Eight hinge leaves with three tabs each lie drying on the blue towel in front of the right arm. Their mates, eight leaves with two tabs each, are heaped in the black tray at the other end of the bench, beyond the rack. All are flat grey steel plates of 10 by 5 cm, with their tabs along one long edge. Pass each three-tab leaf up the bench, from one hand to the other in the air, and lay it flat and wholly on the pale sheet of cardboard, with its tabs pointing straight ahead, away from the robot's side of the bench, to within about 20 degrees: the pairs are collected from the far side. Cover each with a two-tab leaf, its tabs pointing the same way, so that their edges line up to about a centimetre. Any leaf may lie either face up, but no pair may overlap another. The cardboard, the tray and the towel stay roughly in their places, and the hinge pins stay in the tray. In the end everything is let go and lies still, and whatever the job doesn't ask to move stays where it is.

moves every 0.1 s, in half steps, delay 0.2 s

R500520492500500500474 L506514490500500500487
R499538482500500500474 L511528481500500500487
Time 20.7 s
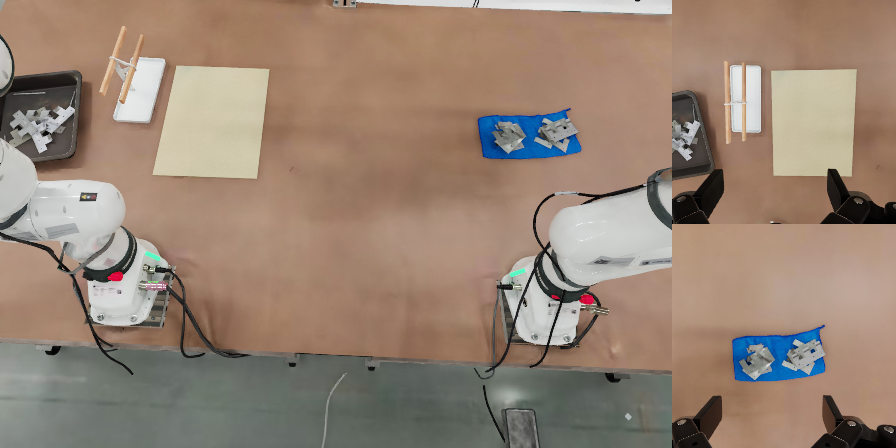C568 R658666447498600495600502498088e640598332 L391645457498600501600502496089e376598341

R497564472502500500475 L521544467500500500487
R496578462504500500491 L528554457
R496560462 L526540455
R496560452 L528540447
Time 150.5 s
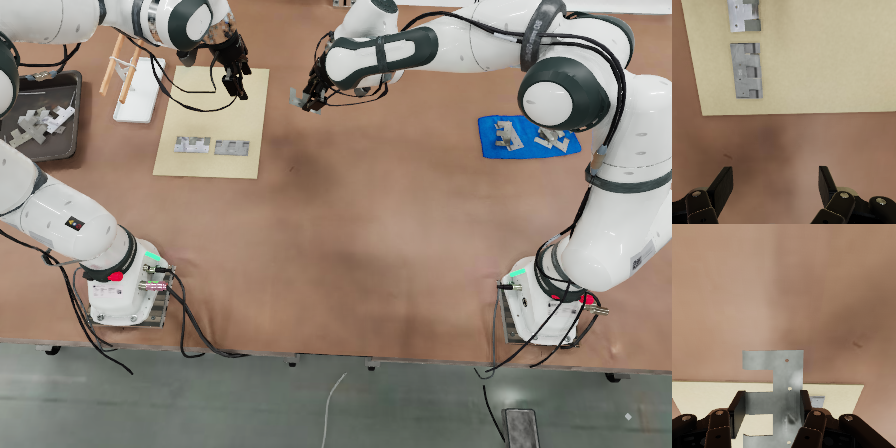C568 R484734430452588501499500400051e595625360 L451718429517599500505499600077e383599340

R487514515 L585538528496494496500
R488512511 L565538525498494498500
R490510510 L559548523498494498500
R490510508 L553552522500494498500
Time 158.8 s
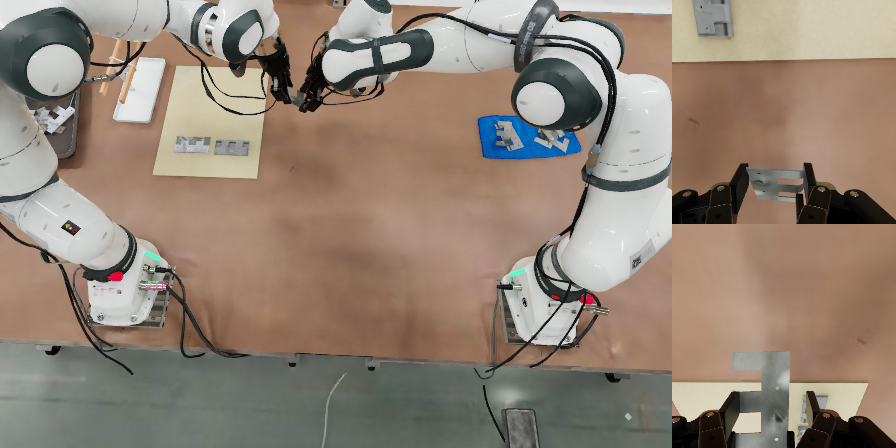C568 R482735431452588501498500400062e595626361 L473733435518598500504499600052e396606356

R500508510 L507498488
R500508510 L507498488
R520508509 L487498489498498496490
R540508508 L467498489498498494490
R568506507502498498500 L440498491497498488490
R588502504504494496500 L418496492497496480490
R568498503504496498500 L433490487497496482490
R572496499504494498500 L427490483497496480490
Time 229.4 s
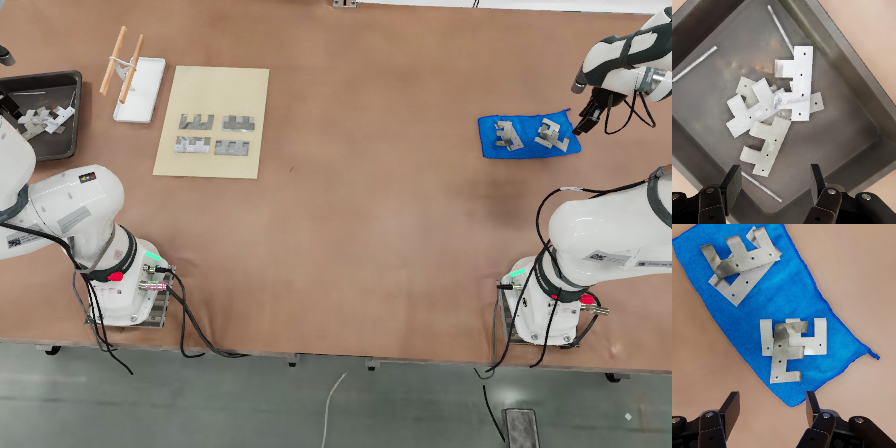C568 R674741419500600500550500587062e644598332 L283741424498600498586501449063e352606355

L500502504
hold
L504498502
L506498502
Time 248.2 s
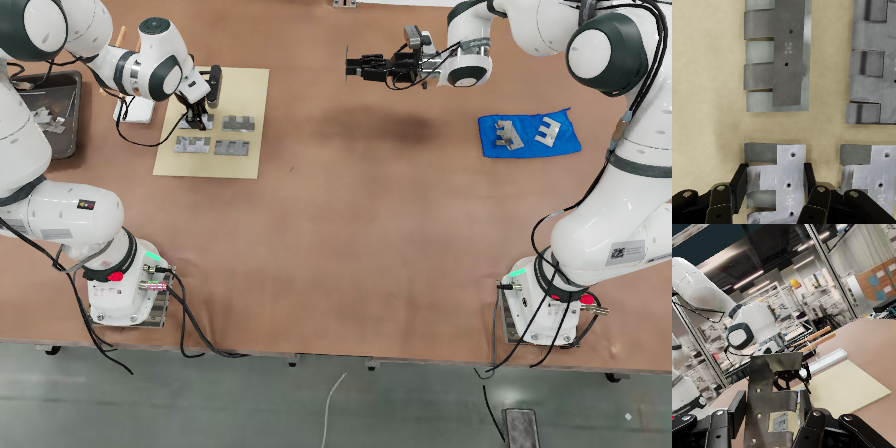C568 R511713443400500501501548588051e621624373 L406767437503600500499500400051e380610369

R502500510 L500498496
R502502510 L500498496
R502502508 L498498496
R502502508 L498498496
R502502508 L500498496
R502502508 L498498496
R502502508 L498498496
R502504508 L498498496
R502504506 L498498496
R500504504 L498498496
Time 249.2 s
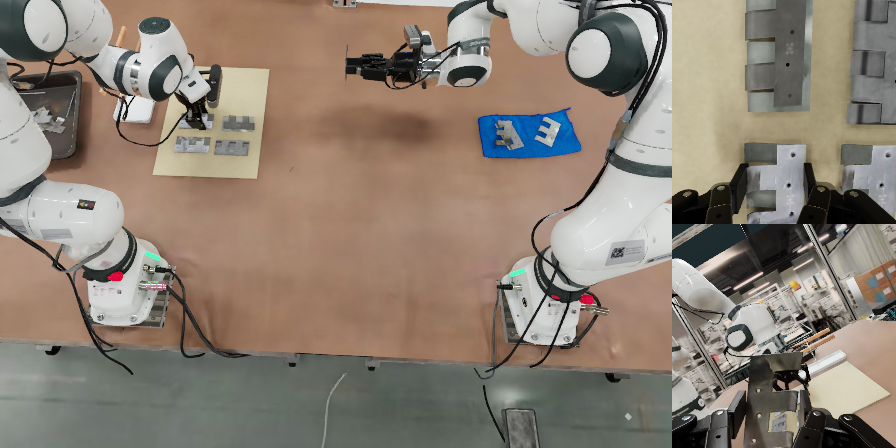C568 R511713444400500502501548588051e622625373 L406767437503600500499500400051e380610369

L498498496
L498498496
L498498496
L498498496
L500498496
L498498496
L498498496500500500525
L498498496500500500525
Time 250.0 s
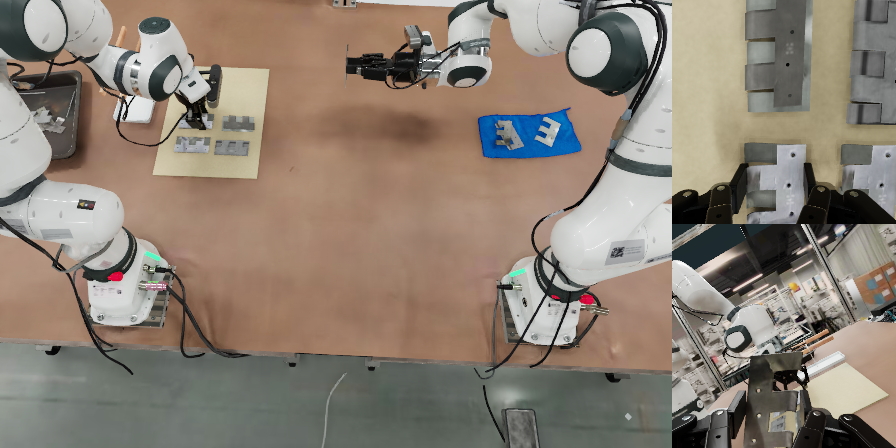C568 R511713444400499502501548588051e622625374 L406767437503600500499500400051e380610369

L500498496500500500525
L500498496500500500517
L498498496
L498498496
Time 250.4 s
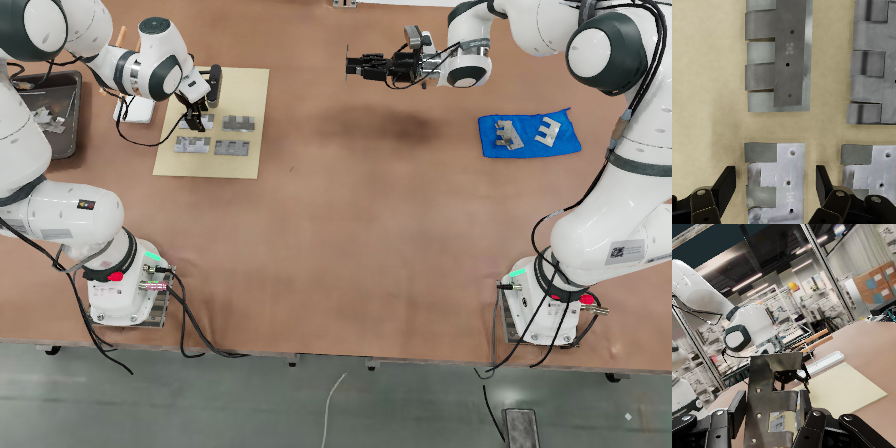C568 R511714444400500502502548588051e622625374 L406767437503600500499500400076e380610368

L500498496
L500498496
L498498496
L498498496
L500498496
L500498496
R484500501 L498476496
R470500499 L498454496
R448500500 L502432496499494484500
R434502499 L506416494497490468500
R418504500 L514412489494488456500
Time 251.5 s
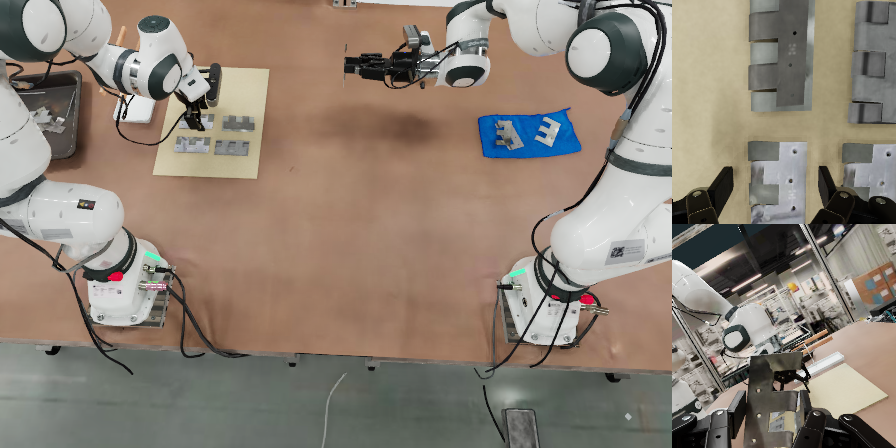C568 R507713444400499503502548588051e620626374 L407762438506600500501500400076e379608365

R408506502 L515414485494488452500
R402506504 L529422487494488450500
R400506506 L544426488492488448500
R402506506 L556432494492488446500
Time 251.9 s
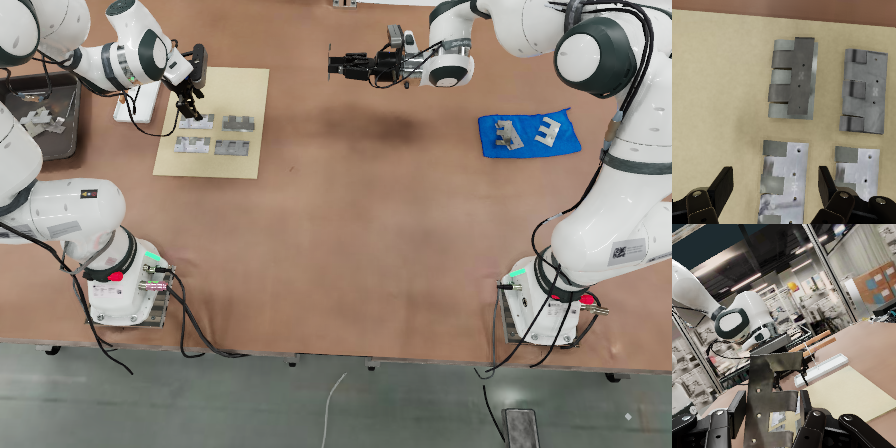C568 R494713444400500502502548588051e615629375 L408751438529596498508496400076e375604359

R406506508 L566432503492488444500
R412506510 L573432513491488442500
R416504510 L575432519493488442500
R422504509 L577434523493488442500
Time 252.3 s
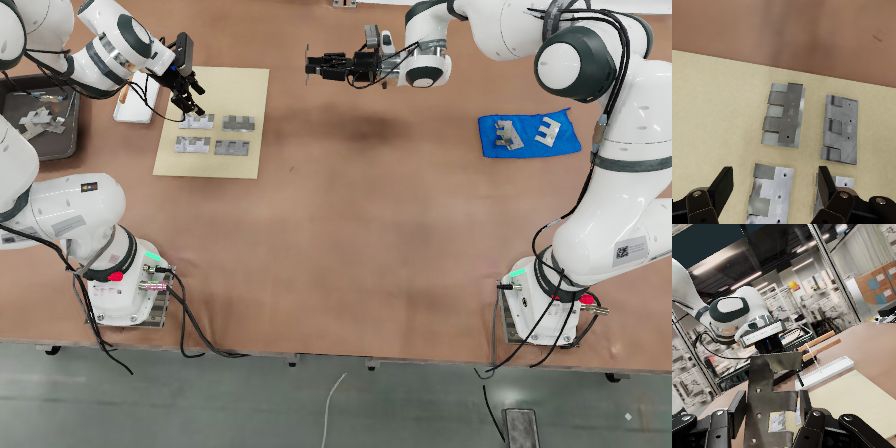C568 R482713444400500502502547588051e610634376 L414744437549587496512488401076e373603356

R428504509 L579438524491488440500
R434502509494500498490 L583442526491490440500
R440502509494500498490 L585448530489490438500
R446500508494500498490 L588454534489490438500
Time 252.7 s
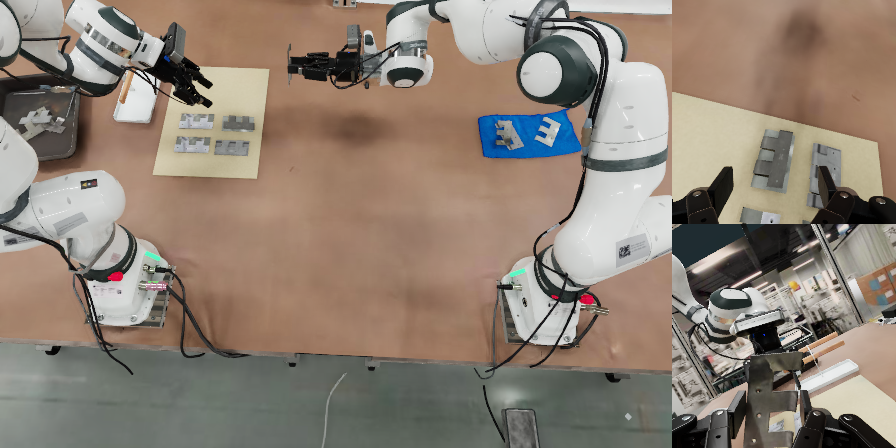C568 R471714444400500502502546589051e604639377 L423736437570571494514479403076e371603357

R452500506 L588458536489488436500
R466500506 L588462536489488436500
R478502505 L588462536489488436500
R488502503 L588464536487490437500
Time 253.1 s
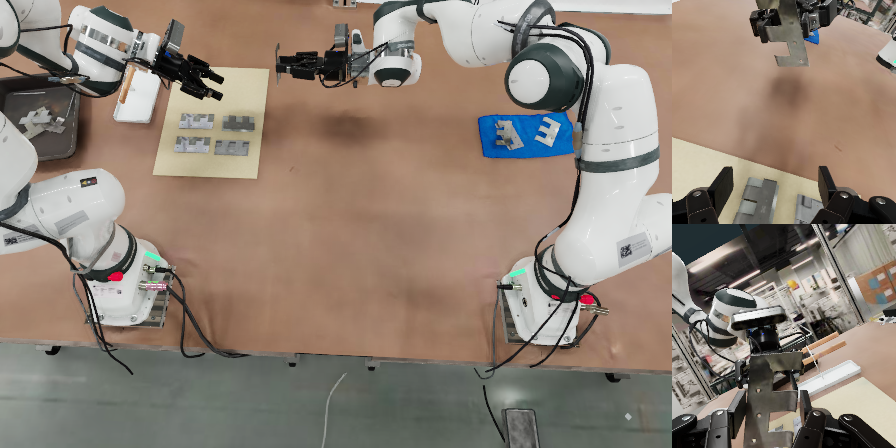C568 R465714445400500503503546589051e601642377 L434729437588547492510466406076e367607363

R492500502 L588464538487490437500
R494500500 L588468538487490437500
R494498500 L588472538487490437500
R494498500 L588478536490490444500
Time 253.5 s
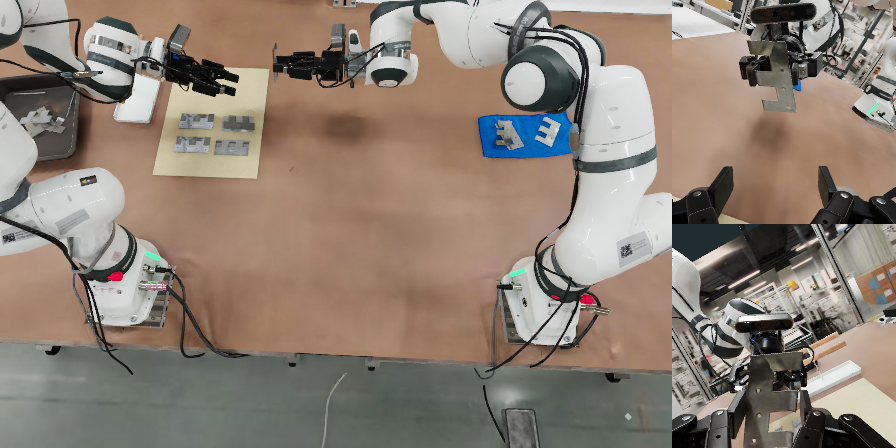C568 R464714445400500503503546589051e600643377 L444726437596526491503457410076e363613372

R494500500 L582482536494490454500
R494500500 L566484537496490466500
R494500500 L558482535501490476500
R494500498 L550482534501490484500
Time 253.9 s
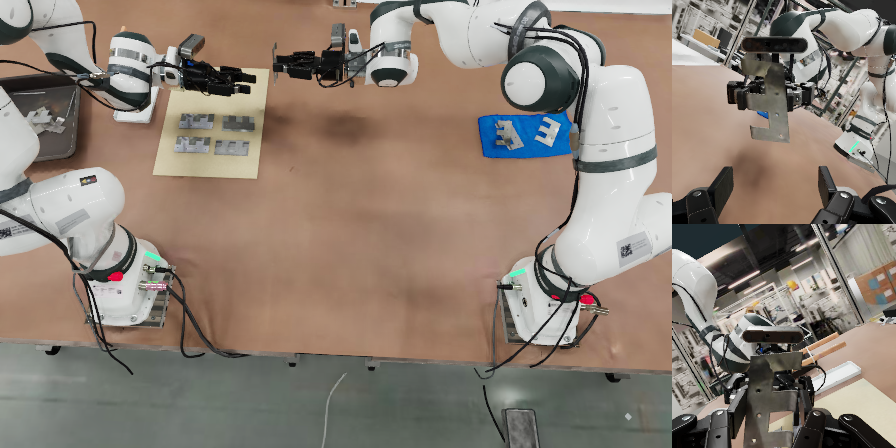C568 R464714445400500503503546589051e600643377 L455725437599505490494451413076e359621381

R494500498 L547482530503490488500
R494500498 L545484528504490490500
R494500498 L537490526504490492500
R494500498 L535494528504490492500
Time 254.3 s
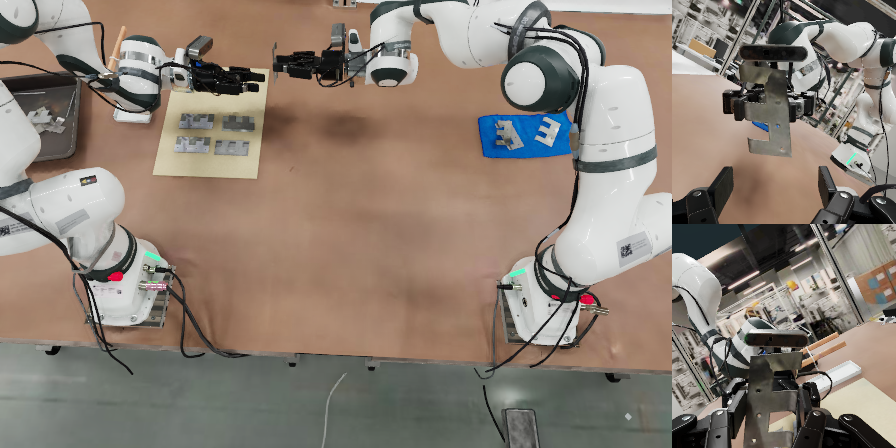C568 R464714446400500503503547588051e600643377 L459724438600501490492450414076e359624383

R496502498 L535496528504490494500
R498502498 L537496528504490494500
L539498528504490494500
L535498528504490494500
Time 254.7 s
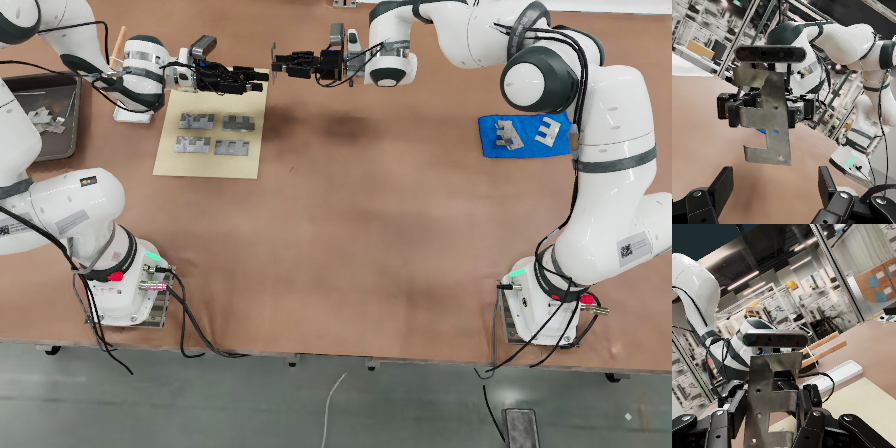C568 R463714445400500503503548587051e600643377 L462723437600501490492450414076e360624383

L529498529504490494500
L523500531504488494500
L521500531504488494500
L521500531504490494500
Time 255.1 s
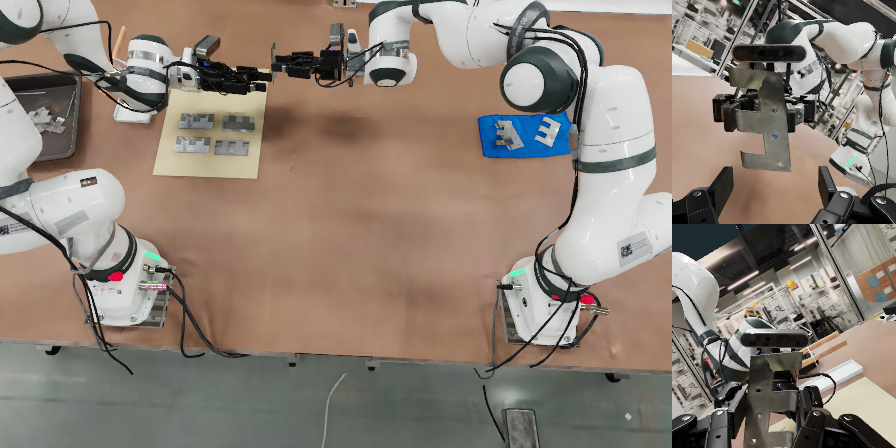C568 R463714445400500503503549587051e600643377 L463723437599501490492450414076e361624383

L521498529504490494500
L521498529504490494500
L521498527504490494500
L521498527504490494500
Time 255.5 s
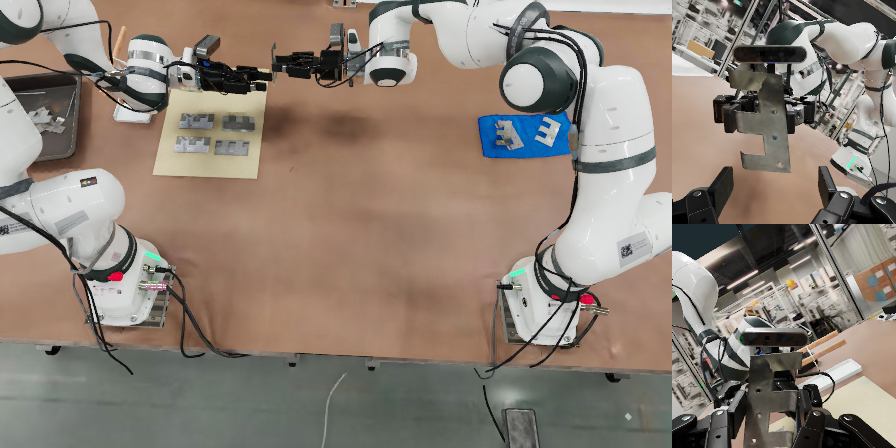C568 R463714446400501503503548587051e599643377 L463723437600501490492450414076e361624384

L521498527504490494500
L521498527504490494500
L521498527504490494500
L519500523504492494500
L513502517502494496500
L505502512
L500500508
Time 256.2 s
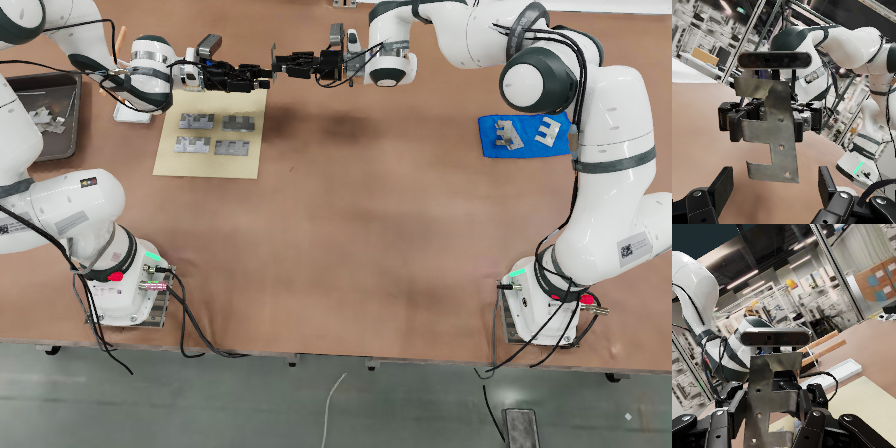C568 R463714446400501503503548587051e599643377 L466723440600499494494452413076e362625385

L498498506
L498498506
L498498506
L498498506
L498498506
L498498504
L498498504
hold
